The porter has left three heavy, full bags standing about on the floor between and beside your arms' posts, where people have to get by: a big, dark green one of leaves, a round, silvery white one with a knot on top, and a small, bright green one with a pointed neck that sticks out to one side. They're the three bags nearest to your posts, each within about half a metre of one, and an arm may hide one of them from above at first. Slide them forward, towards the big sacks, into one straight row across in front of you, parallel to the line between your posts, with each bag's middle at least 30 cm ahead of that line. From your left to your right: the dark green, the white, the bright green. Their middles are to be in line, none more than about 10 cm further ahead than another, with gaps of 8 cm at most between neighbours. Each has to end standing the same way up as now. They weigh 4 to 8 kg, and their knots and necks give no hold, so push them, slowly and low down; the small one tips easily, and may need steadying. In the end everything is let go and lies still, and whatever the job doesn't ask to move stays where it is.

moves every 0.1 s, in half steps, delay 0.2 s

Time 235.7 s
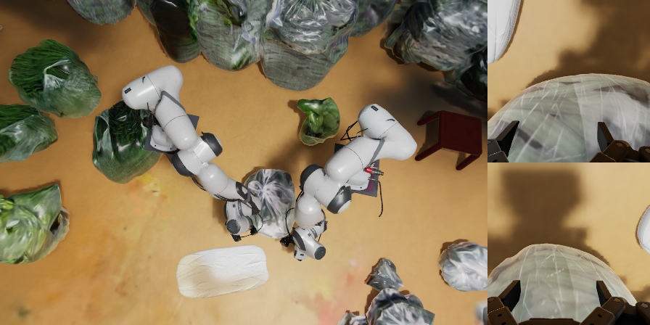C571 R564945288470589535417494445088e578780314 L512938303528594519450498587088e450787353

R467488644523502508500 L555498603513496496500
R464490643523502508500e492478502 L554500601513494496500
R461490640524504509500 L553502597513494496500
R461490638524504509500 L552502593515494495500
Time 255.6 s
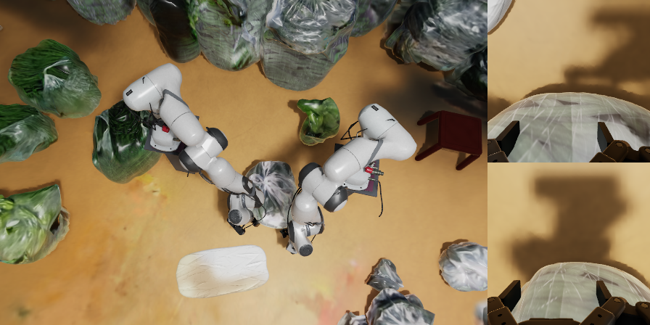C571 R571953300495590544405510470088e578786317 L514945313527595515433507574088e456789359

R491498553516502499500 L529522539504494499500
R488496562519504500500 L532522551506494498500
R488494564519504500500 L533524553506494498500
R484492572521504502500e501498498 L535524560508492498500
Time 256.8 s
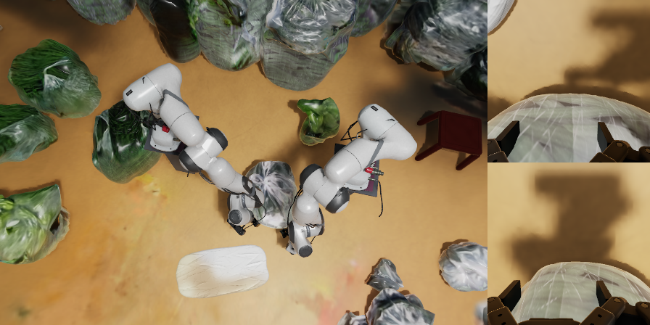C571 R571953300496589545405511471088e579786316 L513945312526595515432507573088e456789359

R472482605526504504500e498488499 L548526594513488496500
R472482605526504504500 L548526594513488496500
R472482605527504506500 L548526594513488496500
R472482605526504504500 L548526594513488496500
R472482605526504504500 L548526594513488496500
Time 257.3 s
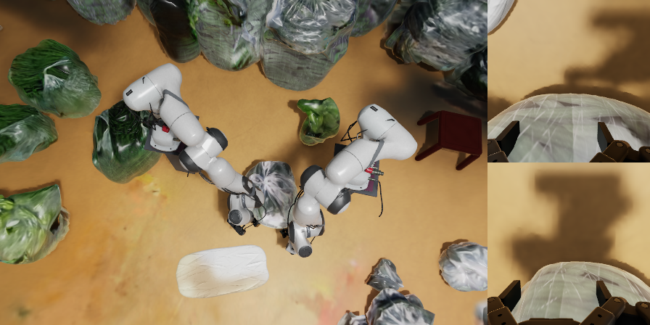C571 R571953300496589546405511471088e580786315 L513945312526595515432507573088e456789359

R472482605526504504500 L548526594513488496500
R472482605526504504500 L548526594513488496500
R473480604526504504500 L545522593515488495500
R473476604525504507500 L541518592516488497500
R473474604525506507500 L539516593516488497500
R473472604525506507500 L537512593518488497500
R473468604526506509500 L535508594518488497500
R473466604526508509500 L533504593518488497500
R473466609526508509500 L532504597518488497500
R474466613526508509500 L531504601518488497500
R473466617526508509500e493468496 L532504605518488497500
R472466621526508509500e493468496 L532504610518488497500
R474466625526508509500 L531504614518488497500
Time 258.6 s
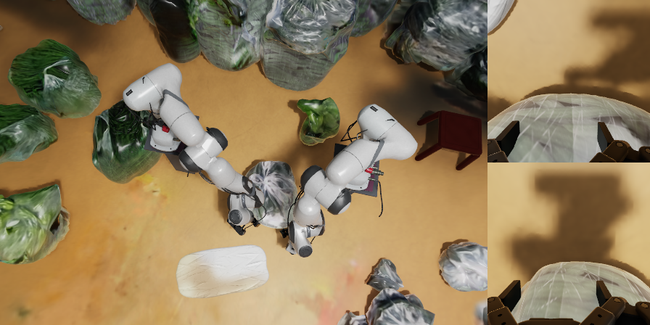C571 R571953300496589545405510471088e580785314 L513945312526595515432507573088e456789359

R473466632528508508500 L532504618518488497500
R475464635528508508500 L532504624518488497500
R474466640530508508500 L533504628518488497500
R475466637530510510500 L532504624518488497500
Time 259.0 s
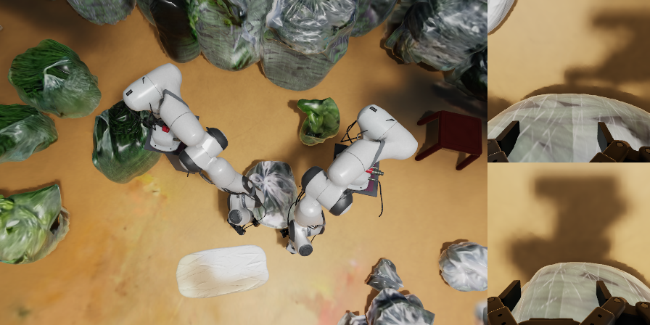C571 R571953300495590544405510470088e581785313 L513945313526595515432507573089e457789359

R474466640530510510500 L532504626520488496500
R475466642530510510500 L533504628520486496500
R474466640530510510500 L532506624517488495500
R475468642530510510500 L532506626517488495500
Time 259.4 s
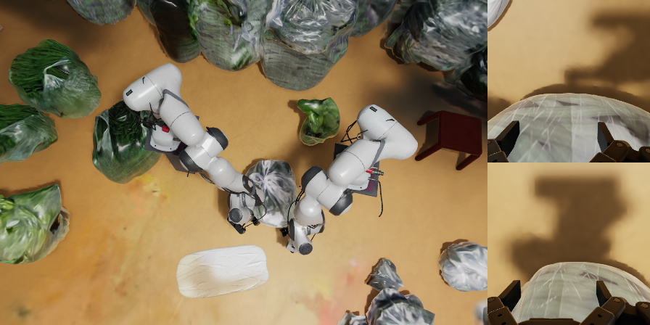C571 R571953302496590544405510470088e580784313 L513945315526595515432507573089e457788359

R473468638530510510500 L532506624517488495500
R475468642530508510500 L532506626520488496500
R474468640530508510500 L532506624520488496500
R475470637530508510500 L533506622520488496500
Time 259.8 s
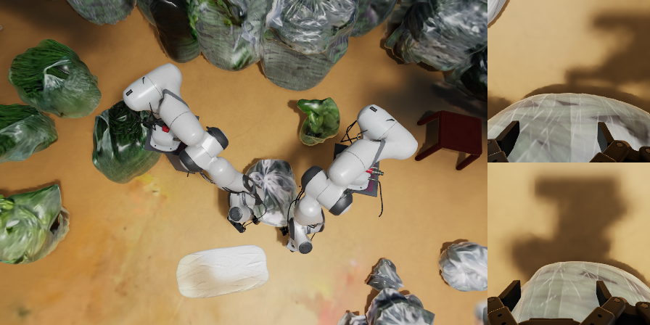C571 R571952303496590544405510470088e580783313 L513944316526595515432507573089e457787358

R474470640530508510500 L532508626520488496500
R474470640530508510500 L532508624517488495500
R473470638530508510500 L531508622517488495500
R473470638528508510500 L531508622517488495500e521490514
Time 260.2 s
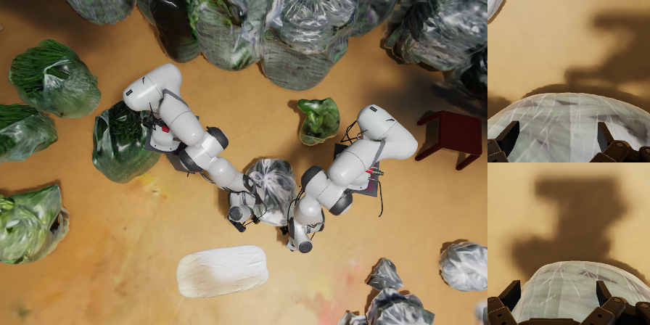C571 R571952304496590544405510470088e580783313 L514944317526595515432507573089e457787358

R475470642528508510500 L532508626520488496500e522488516
R475470642530508510500 L532508626520488496500
R474470640530508510500 L532508624518488499500
R473472638530510510500 L531508622518488499500
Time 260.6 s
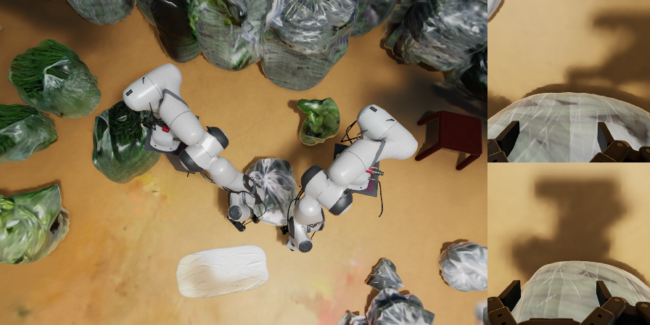C571 R572952304496590544405510470088e580783313 L514944317527595515432508573089e457786358

R473472642530510510500 L531508627518488499500
R475472642530508510500e489480505 L531508627518488497500
R475472642530508510500e489480505 L532508624518488497500
R474472640530508510500 L531508622518488497500
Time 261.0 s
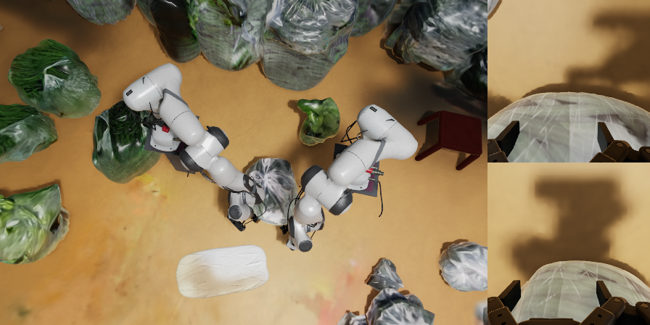C571 R572952305496590544405510470088e580782313 L514944318527595515432507573089e458786358

R473472638530510510500 L531508620518488497500
R475472644530510510500 L531508627518488497500
R475472644530510510500 L531508627518488497500
R475472644530510510500 L532508626518488497500
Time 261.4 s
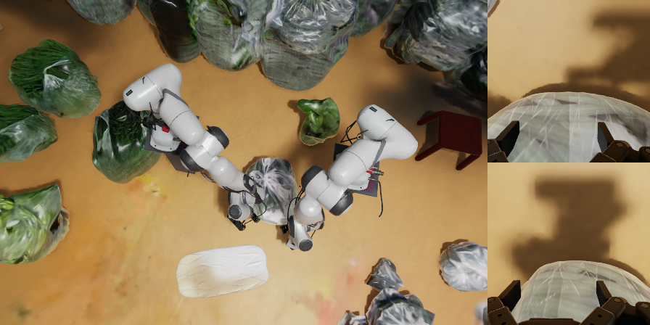C571 R571952305495590544405510470088e580782313 L514944319527595515432508573089e458786358

R475472642530510510500 L532508624518488497500
R476472639530510510500 L531508622518488497500
R476472639530510510500 L531510620518488497500
R475472637530510510500 L531510620518488497500e525492520
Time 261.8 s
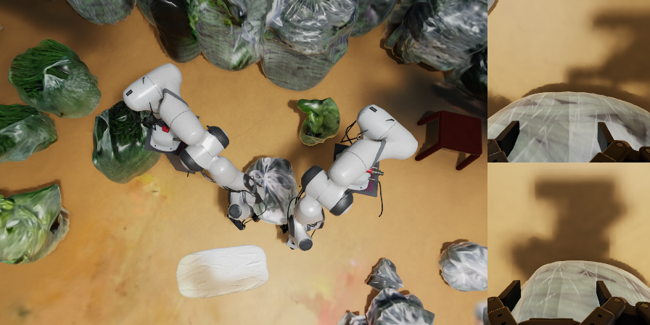C571 R571952306495590544405510470088e580782313 L514944319527595515432507573089e458785359

R475472637530510510500 L533510620518488497500e525492520
R475472637530510510500 L533510620518488499500
R475472644530510510500 L532508624518486499500
R475472644530510510500 L532508624518486499500
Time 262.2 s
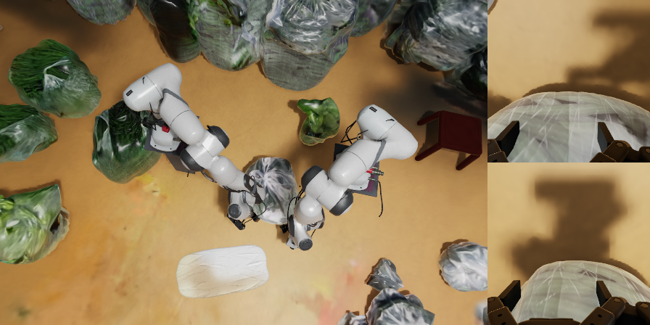C571 R571952306495590543405510470088e580782313 L514944319527595515432508573089e458785359

R475472644532510509500 L532508624518486499500
R475472644532510509500 L532508624518486499500
R475472642532510509500 L531510622518486499500
R475472642532510509500 L531510622518486499500
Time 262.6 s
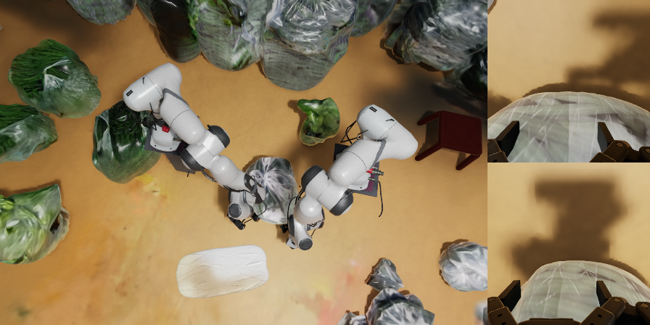C571 R571952306495590543405510470088e580782313 L514944320527595515432508573088e459785359

R475472642532510509500 L531510622518486499500
R475472642532510509500 L531510622518486499500
R475472642532510509500 L531510622518486499500
R475472642532510509500 L531510622518486499500
R475472642532510509500 L531510622518486499500
R475472642532510509500 L531510622518486499500
R475472642532510509500 L531510622518486499500
R475472642532510509500 L531510622518486499500
R500500500500500500500 L500500500500500500500
hold
R500500500 L500500500
hold
L519502542508494498500e508498506
L550504621524484495500e517498516
L567502664531478493500e523498520
L566502662531478493500e523498520
L566502662531478493500
L566502662529478493500
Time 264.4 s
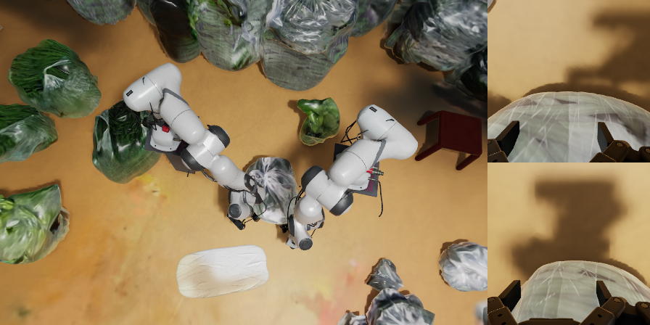C571 R571952306495590543405510470088e580782313 L514944320527595515432507573089e459785359

L566502662529478493500
L566502662529478493500
L566502662529478493500
L566502662529480493500
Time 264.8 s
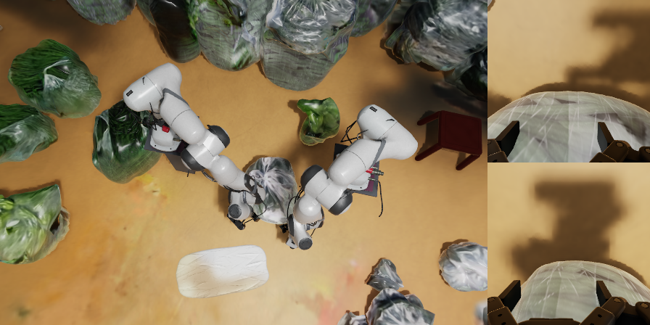C571 R571952306495590543405510470088e579782314 L514944320527595516432507573089e459785359

L566504662529480493500
L566504662529480493500
L566504662529480493500
L566504662529480493500
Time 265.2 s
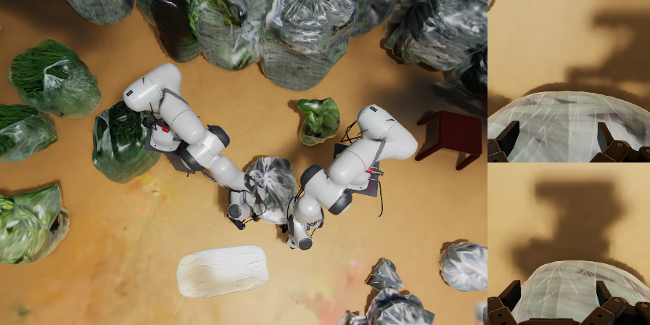C571 R571952306495590543405510470088e579782314 L514944320527595516432507573089e459785359

L566502662529480493500
R489496566511504503500e493494504 L566502662529480493500
R470476687530510508500e480480517 L566504662529480493500
R460462753539514511500e474472523 L566504662529480493500
R459460749539514511500e474472523 L566504660529480493500
R456460739539514511500 L562504653525480494500
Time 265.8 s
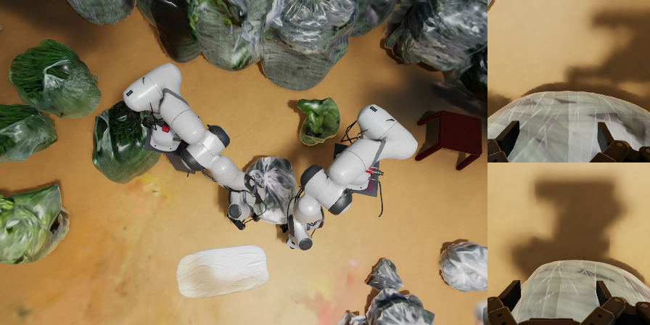C571 R572952308495590543405510470089e579782314 L514944321527595517432506573089e459785359

R448460727538516514500e475474520 L559506643523482493500e520500519
R449460723537516512500 L558504641523482493500
R447460715537514512500 L554506636521484494500
R442460700535514512500 L551506625519486494500
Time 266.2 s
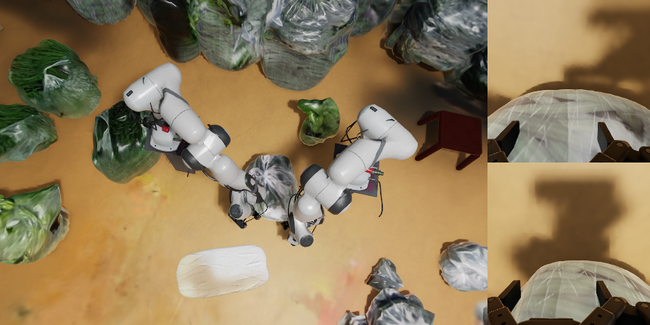C571 R573952312496589545405510470088e579781314 L516944325527594520430505571089e460785360

R442460692535514512500 L550506621519488494500e515502514
R442460692535514512500 L549504619519488494500
R441462690535512512500 L548504617519488494500
R440462686533512513500 L547506613519488494500
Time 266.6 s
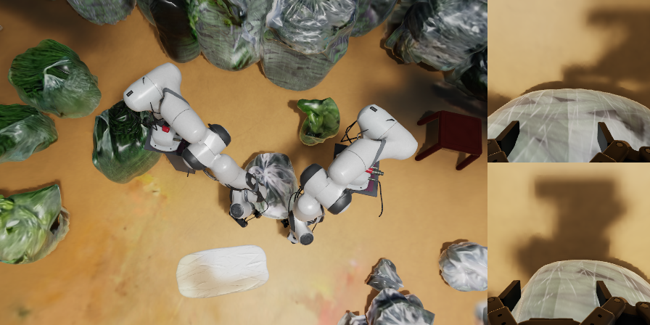C571 R574951314496589545405511471088e579781314 L516944326527594521429504570089e460785360

R439462682533512513500 L545506612519488494500
R439462682533512513500 L544506610517488495500
R438462680533512513500 L544506610517490495500
R500500500500500500500 L544506608517490495500
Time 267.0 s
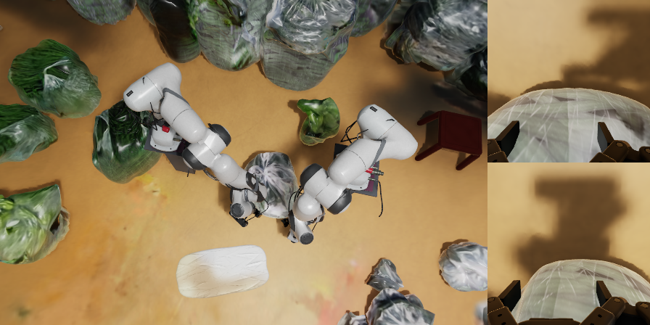C571 R574951315496589546405511471088e578781314 L516944326527594522429504570089e460784360

L544506608517490495500
R500500500 L544506608517490495500
L544506608517490495500
L550504623517490495500e515500516
L560502649517490495500e524494522
L565500664517490495500e529490525
L565500664519488494500e529492525
L565500664521488494500
L565500664523486493500
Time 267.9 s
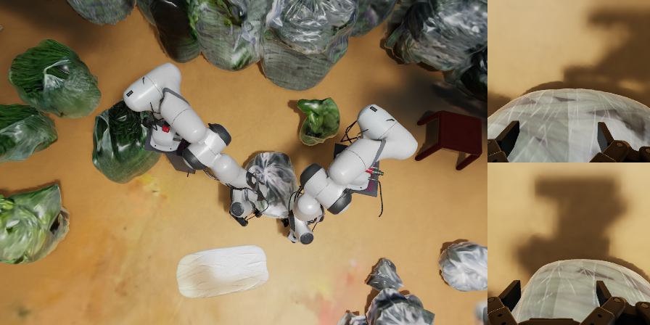C571 R574951315496589546405511471088e578781314 L516944327527594519430506571089e461784360

L565500664523486493500
L565500664523486493500
L565500664525486492500
L565500664525486492500
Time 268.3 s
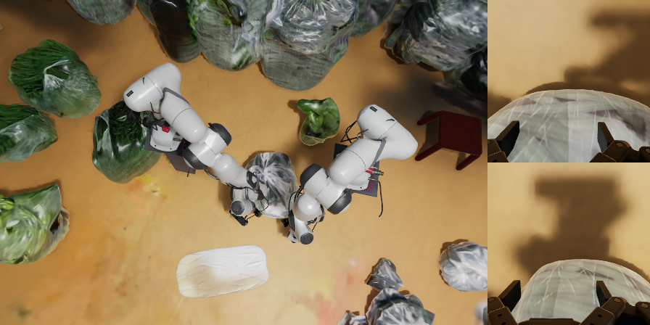C571 R574951315496589546405511471088e578781314 L516944327527595518430506571089e461784361

L565500664525484492500
L565500664525484492500
R487494567509502503500e495494504 L565500664525484492500
R468474690524508511500e483482514 L565500664525484492500
R461458755533512513500e479476519 L565500664525484492500
R460458753533512513500e479476519 L565500664525486492500
R458456743537514512500 L561500657523486493500
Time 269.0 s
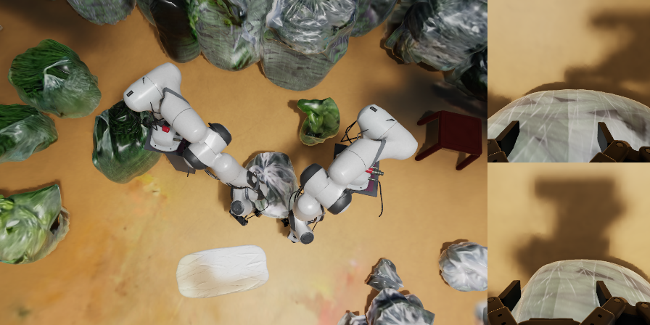C571 R574952316495590544405510470089e578781314 L517944327527594519430506571089e461784361

R449456729536514514500e477478520 L554502642521486494500
R450454725536514514500 L552502643523486493500
R447454715536514514500 L551502637522488495500
R443454704536514514500 L548502630519488494500e518500518
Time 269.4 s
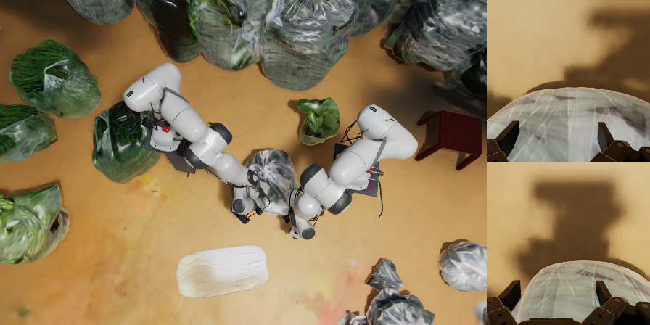C571 R576952321496590544405510470089e578780314 L518943331527594521429505570088e462783361

R443454697536514514500 L546502624519490494500
R438456695536512514500e479480519 L545502620519490494500e515500514
R442456692536512514500 L545502620519490494500
R441456688534512515500 L544502616517490495500
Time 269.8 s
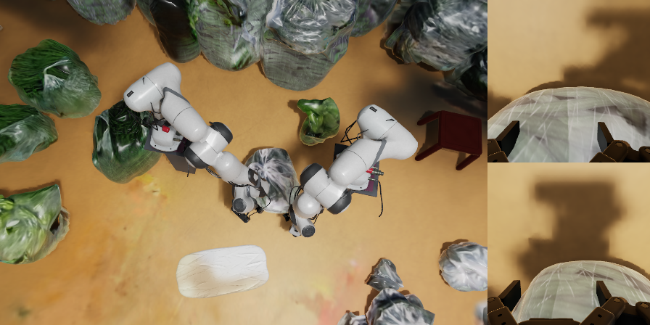C571 R577952323496589545405511471088e578780314 L519943333527594522429504570089e462783362

R440456686534512515500 L546502616517490495500e513500515
R440456686534512515500 L545502614517490495500
R439456682534512515500 L542502610517490495500
R437458676533512513500 L541502607517490495500
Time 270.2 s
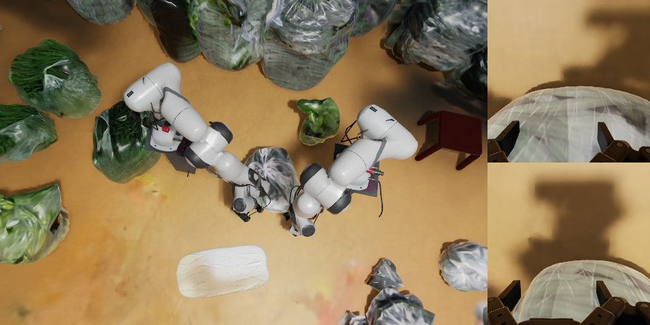C571 R577951325496589546405511471088e578780314 L519943334527594522428504570089e462783362

R435458671531510513500 L540502603515492495500
R435458669531510513500 L537502601515492495500
R434458667531510513500 L537502600515492495500
R435472637527514513500e479490521 L537502600515492495500
